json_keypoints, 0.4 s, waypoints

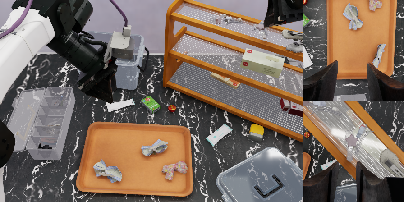R 467 -285 350, 71 20 -68, 26 -96 0, 24. L 343 93 232, -8 -68 -73, -100 4 7, 39. Camera -115 -3 734, 65 0 -76, 1 -100 0
{"right": {"points": [382.2, -308.8, 430.9, 461.4, -264.0, 349.6, 473.1, -306.5, 349.5]}, "left": {"points": [351.6, 174.1, 319.5, 313.1, 93.8, 233.7, 372.0, 91.7, 229.6]}}

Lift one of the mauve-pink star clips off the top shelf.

{"right": {"points": [386.2, -309.0, 420.5, 465.1, -264.3, 338.9, 476.7, -306.7, 338.8]}, "left": {"points": [351.7, 174.0, 319.4, 312.4, 93.8, 233.8, 372.7, 91.6, 229.5]}}
